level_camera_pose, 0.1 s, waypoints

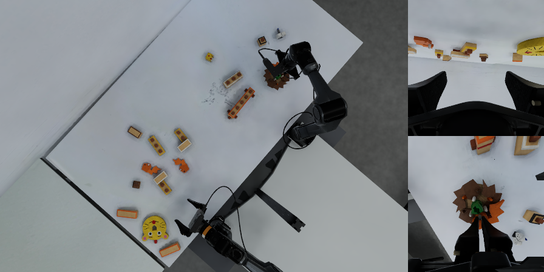R 345 1255 345, 0 100 -3, -58 3 81, 6. L -91 1249 -276, -74 46 49, -52 7 -85, 100. Camera 1340, 0 100 4, 100 0 0
R586814336500600497442503581006 L477812181426546549448507415100

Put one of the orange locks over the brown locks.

R586814336500600497443503582000 L477812181426546549448508415100
